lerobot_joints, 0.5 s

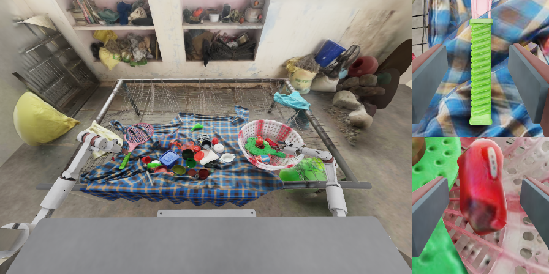R joints 111 -69 -74 -59 55 57 -76, 678 -488 28, 68 31 -67, 53 -83 16, 56. L joints -93 -66 102 -112 -14 90 -14, 573 519 97, 33 8 -94, -5 -99 -11, 48. Torso joints 332. Base. Camera 117 2 839, 61 0 -79, 0 -100 0
{"right_j1.pos": 110.5, "right_j2.pos": -69.1, "right_j3.pos": -73.7, "right_j4.pos": -58.6, "right_j5.pos": 55.1, "right_j6.pos": 56.6, "right_j7.pos": -75.6, "right_grip.pos": 71, "left_j1.pos": -92.6, "left_j2.pos": -66.5, "left_j3.pos": 102.4, "left_j4.pos": -111.5, "left_j5.pos": -13.5, "left_j6.pos": 90.5, "left_j7.pos": -14.4, "left_grip.pos": 62, "t1.pos": 332.2, "forward.pos": 0.0, "left.pos": 0.0, "turn_left.pos": 0.0}

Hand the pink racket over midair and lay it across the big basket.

{"right_j1.pos": 109.2, "right_j2.pos": -67.2, "right_j3.pos": -73.5, "right_j4.pos": -65.8, "right_j5.pos": 55.2, "right_j6.pos": 63.6, "right_j7.pos": -71.6, "right_grip.pos": 72, "left_j1.pos": -90.9, "left_j2.pos": -68.0, "left_j3.pos": 103.2, "left_j4.pos": -102.5, "left_j5.pos": -11.6, "left_j6.pos": 80.9, "left_j7.pos": -13.0, "left_grip.pos": 61, "t1.pos": 332.2, "forward.pos": -0.1, "left.pos": 0.0, "turn_left.pos": 0.0}
